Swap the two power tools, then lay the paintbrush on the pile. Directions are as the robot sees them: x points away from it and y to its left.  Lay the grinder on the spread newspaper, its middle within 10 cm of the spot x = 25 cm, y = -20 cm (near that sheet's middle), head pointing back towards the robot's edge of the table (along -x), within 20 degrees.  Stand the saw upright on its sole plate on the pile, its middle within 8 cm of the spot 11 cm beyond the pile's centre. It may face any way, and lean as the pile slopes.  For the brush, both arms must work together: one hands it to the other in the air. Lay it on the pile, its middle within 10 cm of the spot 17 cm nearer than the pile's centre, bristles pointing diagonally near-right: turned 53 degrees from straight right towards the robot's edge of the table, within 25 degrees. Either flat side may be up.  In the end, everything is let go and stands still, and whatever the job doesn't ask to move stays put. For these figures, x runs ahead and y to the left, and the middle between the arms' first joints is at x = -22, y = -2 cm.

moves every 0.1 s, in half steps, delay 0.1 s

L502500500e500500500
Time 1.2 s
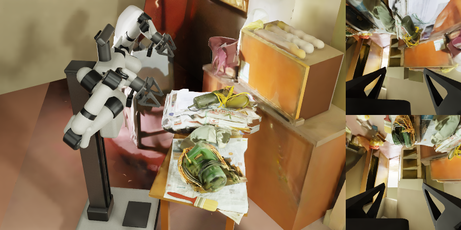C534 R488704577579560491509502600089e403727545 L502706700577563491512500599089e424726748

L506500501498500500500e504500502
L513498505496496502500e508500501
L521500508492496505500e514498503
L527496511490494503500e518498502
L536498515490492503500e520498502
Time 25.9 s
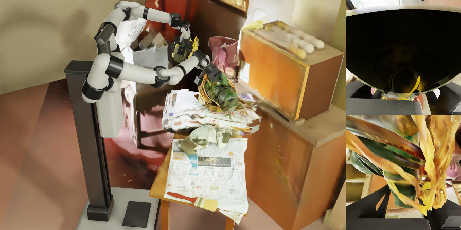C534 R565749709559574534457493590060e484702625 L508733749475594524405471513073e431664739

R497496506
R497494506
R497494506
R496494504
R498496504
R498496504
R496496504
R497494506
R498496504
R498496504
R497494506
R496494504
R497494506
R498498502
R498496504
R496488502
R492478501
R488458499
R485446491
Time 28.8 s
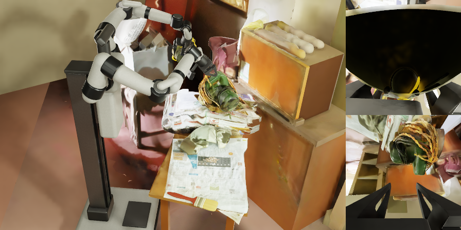C534 R553728678562575525468495595060e483702590 L509731735470594515405470494073e437661735

R476504376496516504500 L509486372491464507490
R478502376496516504500 L510484376492464505490
R481498373498518502500 L508486377493464507490
R478498376498516502500 L506486375491464507490e551476447
R476500376498516504500 L508494375489466507490e555482444
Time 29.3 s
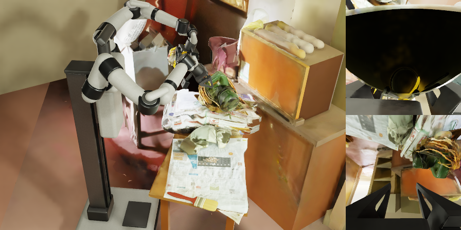C534 R546728649562577515480497598060e472701567 L512727704463593496414464465073e449658727

R478500376498518504500 L512498380490466505490
R476498378498516502500 L517512384489470507490
R474502378498516504500 L516526382485472512490
R470516384499516506500 L515538386483474514490
R469528391499516506500 L511538388483476514490
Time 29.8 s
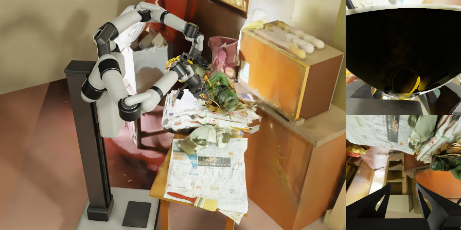C534 R540729619562578504494500600060e455696550 L518729674464591477426458448073e464659716

R460552403501516510500 L508534399483478512490e555532464
R459564410503516512500 L505530411485480512490e545526463
R455574414503516512500e427468477 L503524429489484511490
R457574412503518512500e432462485 L502518438489486511490
R455574412501516512500 L498516438489486511490
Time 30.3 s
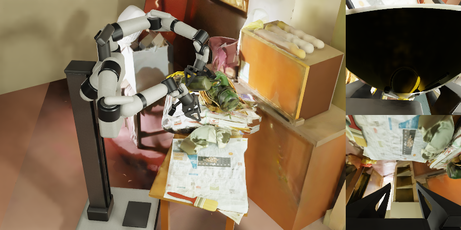C534 R529746597553585498508497600060e438690542 L523734654466586463436450442073e476666708

R459566414501516510500 L498516438489488511490e516502460
R453578416501516514500 L495516434489488511490e511496453
R451580416503516514500 L497516428489488507490
R455576416503516512500 L494518418487488507490
R455578412501518512500 L492530420489486507490
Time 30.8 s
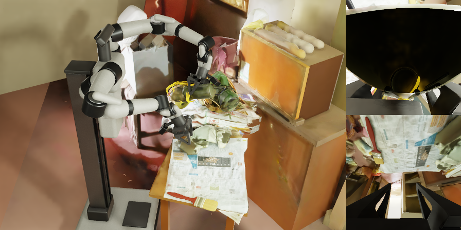C534 R518763578545589493521497598060e427685540 L526738639469582453444444439073e480669699

R455578412501518512500 L490544417491482507490
R453578416503516512500 L491548408489480507490
R458572420503516512500 L492548398487480507490
R460568424503514512500 L493550392487480507490
R473548446503510508500 L488550399487480507490
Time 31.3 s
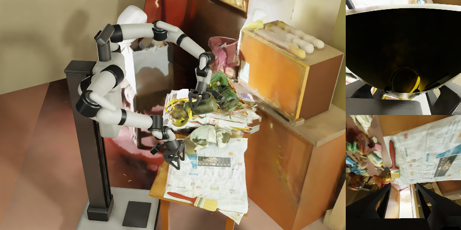C534 R508782557534593489535498594060e423684540 L528750618478579444453440435073e484676691

R480532464500506504500 L487548409487482507490
R493514487 L486548421485480512490
R498504496 L489556431487478513490
L486568441489478513490
L480572440489478511490
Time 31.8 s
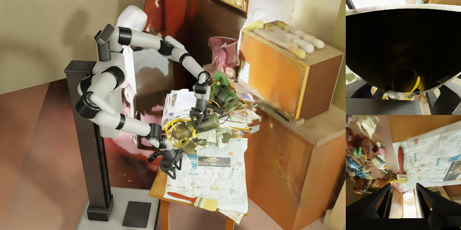C534 R505786553532594488537500593060e423685540 L531765602490577437465438430073e491695690

L474568444491482509490
L476568458493482509490
L481560474495484509490
L488552481495486509490
L490544481495490509490
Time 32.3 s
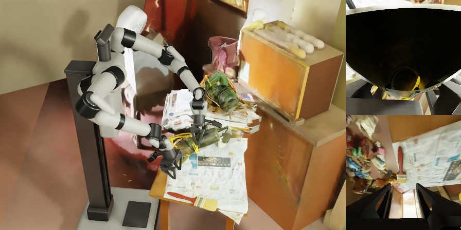C534 R505786553532594488537499593060e423685540 L533779596500575434477436427073e491706688

L486554481495492509490
L480558484495492511490
L475564486499494510490e495554490
L471570489501496512490e495556486
L469576489501498512490
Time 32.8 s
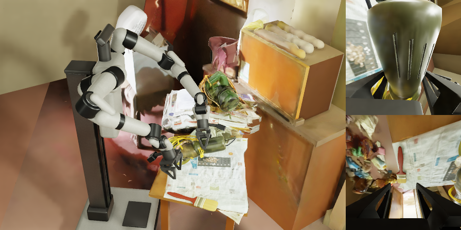C534 R505786553532594488537499593060e423685540 L540785594509572432485433427073e491711685

L467578489501500512490
L467584493503502512490
L466584497505502514490
L464584502507504513490
L458576506509506511490
